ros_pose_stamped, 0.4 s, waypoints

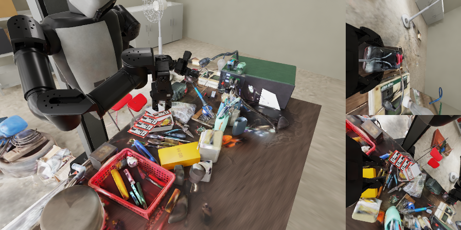R 335 53 210, -24 29 -93, 76 65 0, 27. L 135 745 31, 3 79 -61, 100 -3 1, 77. Camera 762 -529 733, -42 67 -61, 84 54 1
right_pose: {position: {x: 0.3355, y: 0.0531, z: 0.2102}, orientation: {x: -0.413, y: -0.890, z: -0.082, w: 0.173}}
right_gripper: {position: 0.0268}
left_pose: {position: {x: 0.1345, y: 0.7452, z: 0.0312}, orientation: {x: -0.643, y: -0.626, z: -0.320, w: 0.305}}
left_gripper: {position: 0.0770}

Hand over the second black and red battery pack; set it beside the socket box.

right_pose: {position: {x: 0.3356, y: 0.0532, z: 0.2103}, orientation: {x: -0.414, y: -0.890, z: -0.082, w: 0.173}}
right_gripper: {position: 0.0257}
left_pose: {position: {x: 0.1351, y: 0.7467, z: 0.0306}, orientation: {x: -0.640, y: -0.627, z: -0.323, w: 0.305}}
left_gripper: {position: 0.0355}
